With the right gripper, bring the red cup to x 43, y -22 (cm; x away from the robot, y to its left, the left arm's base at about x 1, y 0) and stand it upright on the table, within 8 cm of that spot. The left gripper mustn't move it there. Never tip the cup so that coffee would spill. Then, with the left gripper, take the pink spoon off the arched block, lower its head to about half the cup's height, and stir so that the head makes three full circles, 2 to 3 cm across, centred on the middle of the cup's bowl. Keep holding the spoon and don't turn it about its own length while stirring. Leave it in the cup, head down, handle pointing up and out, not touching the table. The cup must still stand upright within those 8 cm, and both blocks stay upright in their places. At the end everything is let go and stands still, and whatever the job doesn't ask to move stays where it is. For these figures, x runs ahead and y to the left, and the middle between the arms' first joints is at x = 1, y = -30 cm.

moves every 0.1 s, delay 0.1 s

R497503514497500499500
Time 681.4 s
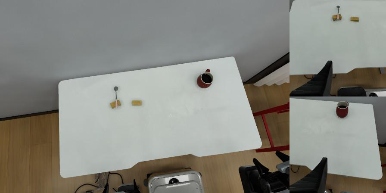C574 R624708248476566571596504528100 L476709221494567574599494514100

R493505528495500498500
R490507540493500498500
R492505533495499498500
R491507533495500499500
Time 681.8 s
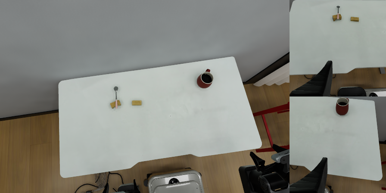C574 R622709256478571567596503528100 L476709221494567574599494514100

R490511535494500499500
R489514540493500498500
R492511531495500498500
R493511532496500498500
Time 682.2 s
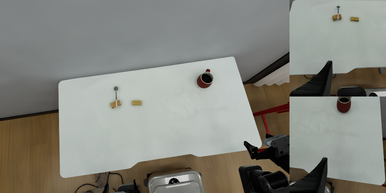C574 R619713266479577560596504528100 L476709221494567574599494514100

R492511535495500497500
R490512541495500497500
R492507533497500498500
R491508533497500498500
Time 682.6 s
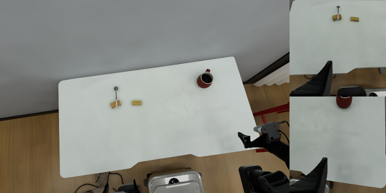C574 R616719276481582553596504528100 L476709221494567574599494514100

R490510536496499498500
R489513542495499498500
R492509533498500498500
R491510533498500498500
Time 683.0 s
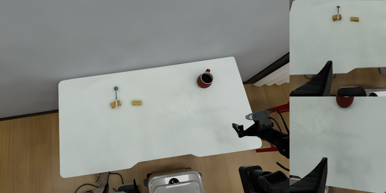C574 R613724286483587547596503529100 L476709221494567574599494514100

R490511535497500498500
R489514542496500498500
R492509532
R491510532498500499500
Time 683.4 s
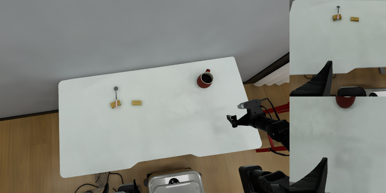C574 R611729296485590542596503528100 L476709221494567574599494514100

R491512535497500498500
R489515541497500498500
R492511531
R492512530498499499500
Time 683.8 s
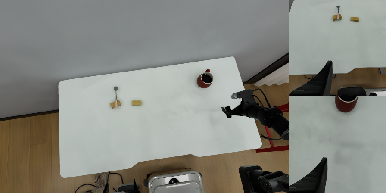C574 R608733307487592538596502528100 L476709221494567574599494514100

R491513534497499498500
R489516539496500498500
R493512528497500498500
R493513527497500498500
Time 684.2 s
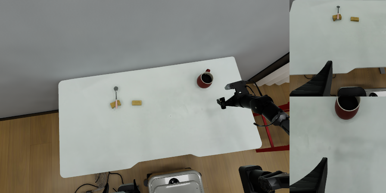C574 R605738318488593535596502528100 L476709221494567574599494514100

R492515530496500498500
R490517536496500498500
R493513526497499498500
R493513526497500498500
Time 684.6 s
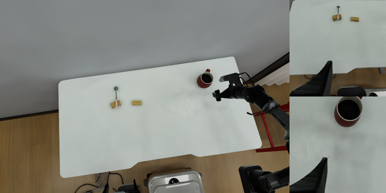C574 R602743328489594532596501528100 L476709221494567574599494514100

R492515530497500498500
R491518536497500498500
R494514525497500498500
R494514525497500498500
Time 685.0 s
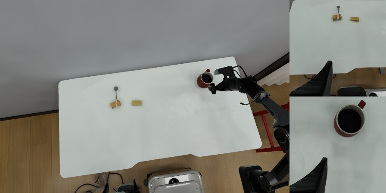C574 R599748338490595529596501528100 L476709221494567574599494514100

R493515529497500498500
R491517534497500498500
R494514525497500498500
R495513519498500498500
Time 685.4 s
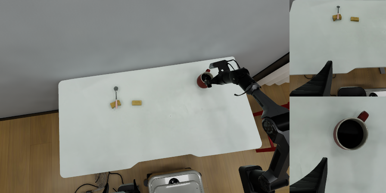C574 R596754348492596527596501528100 L476709221494567574599494514100

R496511517
R496510517499500498500
R497509514
R497508511
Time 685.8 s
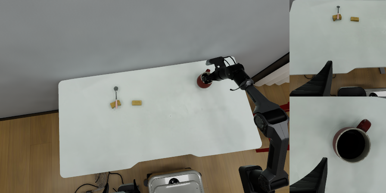C574 R595758354493596525596500528100 L476709221494567574599494514100

R498506508
R498505507499500499500
R498504507
R498504507499500498500
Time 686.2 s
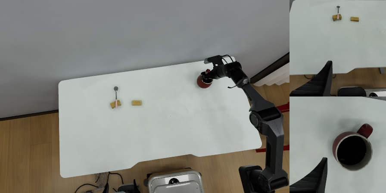C574 R594760357493597525596500528100 L476709221494567574599494514100

R498504507
R499503504
hold
hold
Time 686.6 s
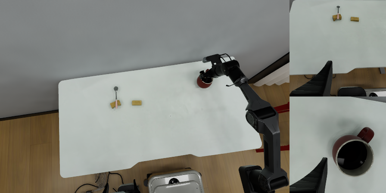C574 R593762359494597524596499528100 L476709221494567574599494514100

hold
hold
hold
hold
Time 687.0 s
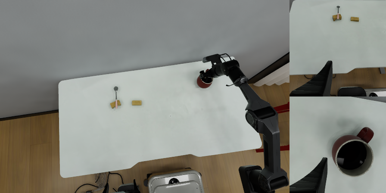C574 R594762359495597524596498528100 L476709221494567574599494514100

hold
hold
R501515499
R501530499
R501528499
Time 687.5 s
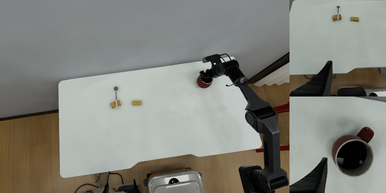C574 R593763359495597524596498528100 L476709221494567574599494514100

R501534499
R501538501
R501530502
R502527501
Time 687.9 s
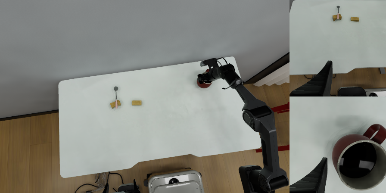C574 R593774358495597523596498528100 L476709221494567574599494514100

R502523502
R501519503
R502516502
R502508504
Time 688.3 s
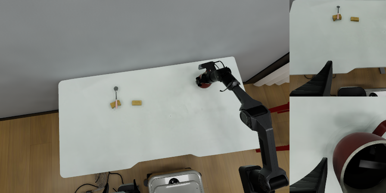C574 R594782357495597522596498529100 L476709221494567574599494514100

R501503505
R501501505
R501500505
R502499505
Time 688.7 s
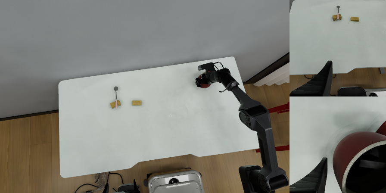C574 R594784357495597522596498529100 L476709221494567574599494514100

R502498505
R502498505501500501470
R501498504501500501470
R501499503501500501480
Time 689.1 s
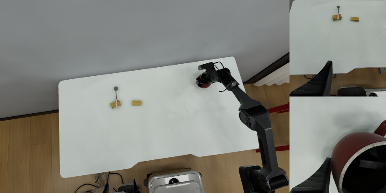C574 R594784357495597522596498528091 L476709221494567574599494514100

R500499502501500501480
R500499502501500501480
R499492502
R500484501
R500470501
R500456500
R500458502
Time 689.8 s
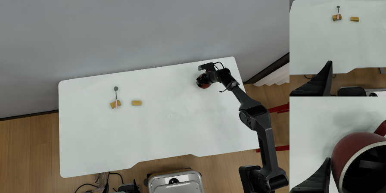C574 R594784356496598521596498529091 L476709221494567574599494514100

R498460507503500501490
R496463512506500502490
R496465513506500502490
R496466514506500502490
